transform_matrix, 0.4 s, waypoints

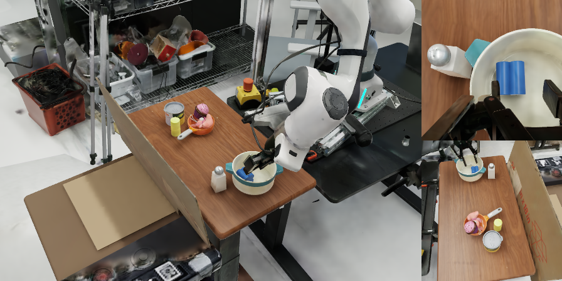R 527 181 64, 22 -46 -86, -98 -11 -19, 49. Camera 1020 811 854, -37 -66 -66, -88 48 1
matrix: 0.014 -0.976 0.217 0.527 -0.882 -0.114 -0.457 0.181 0.471 -0.185 -0.863 0.064; gripper: 0.049

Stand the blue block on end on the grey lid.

matrix: 0.010 -0.974 0.225 0.539 -0.887 -0.112 -0.447 0.172 0.461 -0.196 -0.866 0.036
